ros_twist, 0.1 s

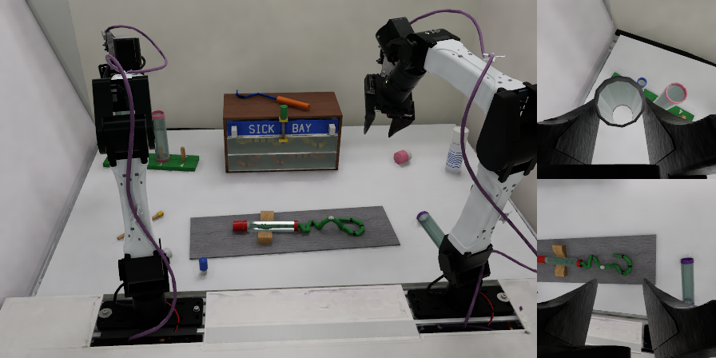R 300 -182 247, 54 15 -83, -1 -98 -19, 53. L 510 418 240, 87 37 -33, 39 -92 -1, 44. Camera -765 120 822, 83 -5 -55, -5 -100 0

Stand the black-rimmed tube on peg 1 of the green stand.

right_twist: {linear: {x: 0.000, y: 0.000, z: 0.000}, angular: {x: 0.00, y: 0.00, z: 0.00}}
right_gripper: {position: 0.054}
left_twist: {linear: {x: 0.006, y: -0.216, z: -0.012}, angular: {x: -0.04, y: 0.05, z: -0.59}}
left_gripper: {position: 0.000}
